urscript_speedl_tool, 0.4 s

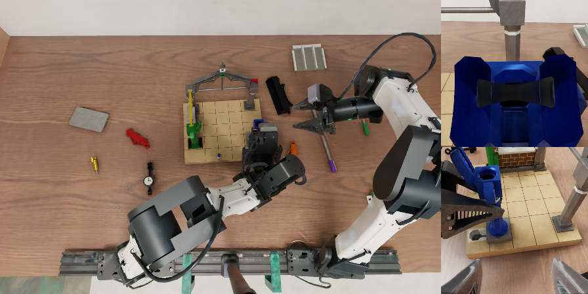R 211 641 311, -87 50 7, 8 1 100, 50. L 106 688 288, -7 30 95, 100 0 7, 19. Camera 784, 0 94 33, 100 0 0

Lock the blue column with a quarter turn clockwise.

speedl(in_tool([0.000, 0.000, 0.000, 0.00, 0.00, 0.00]), a=5) # right
rq_move(117) # right
speedl(in_tool([-0.001, -0.002, 0.001, 0.00, 0.00, 0.00]), a=5) # left
rq_move(117) # left
